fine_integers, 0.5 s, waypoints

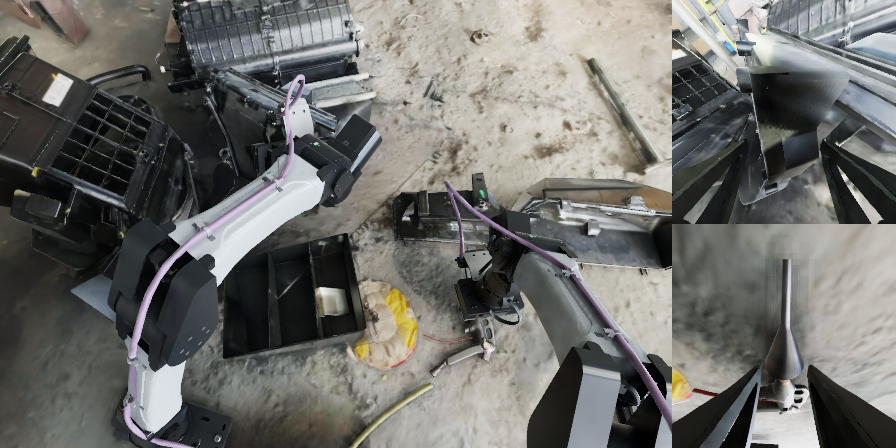R 342 -230 19, -13 -6 -99, 39 -92 0, 46. L 480 221 193, 45 80 -40, 71 -59 -40, 73. Camera 144 2 743, 38 10 -92, 28 -96 1
34194,-23028,1916,30419,6110,-2129,4594,48043,22096,19260,-20373,-6506,-10224,7294

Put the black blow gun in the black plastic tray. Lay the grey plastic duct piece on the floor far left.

34079,-22950,1843,30472,6109,-2168,244,48079,22027,19247,-20394,-6530,-10262,3266
